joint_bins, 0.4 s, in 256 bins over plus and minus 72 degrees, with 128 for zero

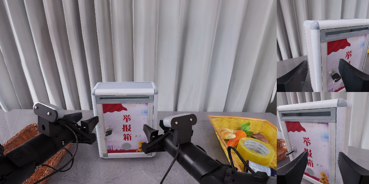R joints 32 91 -47 6 -37 -2, 403 -62 192, 88 48 -2, 48 -88 -7, 53. L joints -15 81 -46 22 -28 -21, 407 138 219, 90 -43 -4, -43 -90 -1, 54. Camera 20 -5 461, 92 -2 -38, -2 -100 0

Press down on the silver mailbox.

138 135 126 147 121 134 86 125 127 107 124 155 128 0
